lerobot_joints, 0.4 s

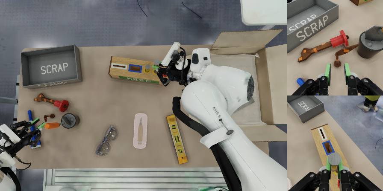R joints 29 12 -4 -109 66 148 -81, 643 -42 198, 36 71 -61, 86 -51 -8, 16. L joints -3 -26 30 -165 -78 145 132, 414 474 67, 66 -47 -59, -58 -82 0, 31. Camera 445 -2 904, 11 1 -99, 1 -100 -1
{"right_j1.pos": 28.8, "right_j2.pos": 11.9, "right_j3.pos": -4.2, "right_j4.pos": -109.1, "right_j5.pos": 65.9, "right_j6.pos": 147.7, "right_j7.pos": -80.6, "right_grip.pos": 18, "left_j1.pos": -3.4, "left_j2.pos": -25.6, "left_j3.pos": 30.0, "left_j4.pos": -164.7, "left_j5.pos": -78.5, "left_j6.pos": 144.9, "left_j7.pos": 131.8, "left_grip.pos": 35}

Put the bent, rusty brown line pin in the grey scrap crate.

{"right_j1.pos": 27.6, "right_j2.pos": 13.0, "right_j3.pos": -3.1, "right_j4.pos": -109.4, "right_j5.pos": 71.9, "right_j6.pos": 148.7, "right_j7.pos": -90.6, "right_grip.pos": 0, "left_j1.pos": -3.5, "left_j2.pos": -25.6, "left_j3.pos": 30.0, "left_j4.pos": -164.6, "left_j5.pos": -78.5, "left_j6.pos": 144.9, "left_j7.pos": 131.8, "left_grip.pos": 35}
